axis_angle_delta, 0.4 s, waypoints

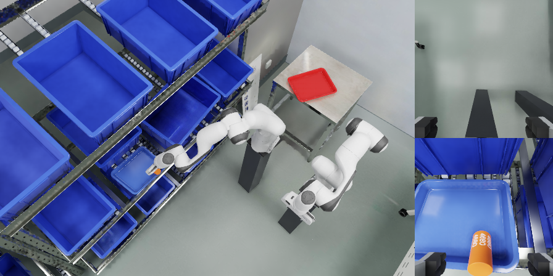R 687 -568 150, 9 -48 -87, -99 -14 -2, 77. L 320 258 297, -4 -2 -100, 3 -100 2, 78. Camera 1054 320 2104, -33 -36 -87, -74 67 1

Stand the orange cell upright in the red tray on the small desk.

right position: 0.7 3.2 -6.7; rotation: -0.95 -0.06 0.29 11.9; gripper: 7.8
